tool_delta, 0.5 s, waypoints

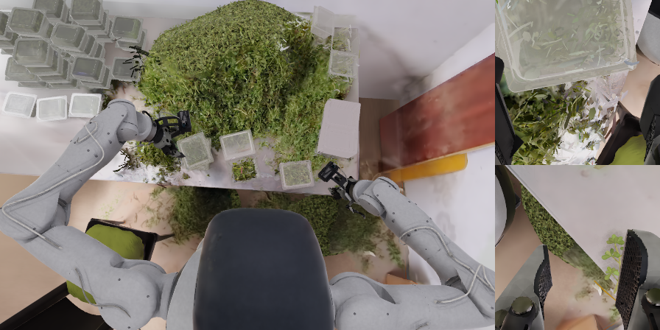R 325 1033 118, -25 94 23, 69 0 72, 41. L -247 933 251, 44 90 -5, 23 -17 -96, 74. Camera 1135, -1 98 19, 100 1 0

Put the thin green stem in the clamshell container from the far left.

R453528517498501507501 L500500500500500500501
